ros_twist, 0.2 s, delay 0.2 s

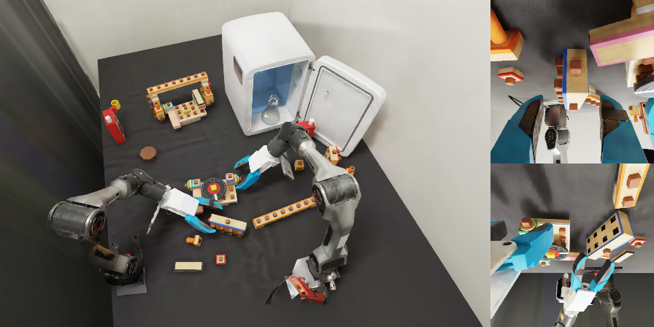R 321 -50 64, -6 50 -87, -99 -13 0, 68. L 156 35 75, -20 -74 -64, 97 -26 0, 69. Camera -191 -45 1030, 51 -3 -86, -3 -100 1

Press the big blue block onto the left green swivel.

right_twist: {linear: {x: 0.002, y: -0.004, z: -0.001}, angular: {x: 0.00, y: 0.01, z: -0.01}}
right_gripper: {position: 0.068}
left_twist: {linear: {x: -0.002, y: -0.011, z: -0.027}, angular: {x: 0.00, y: 0.00, z: 0.00}}
left_gripper: {position: 0.070}
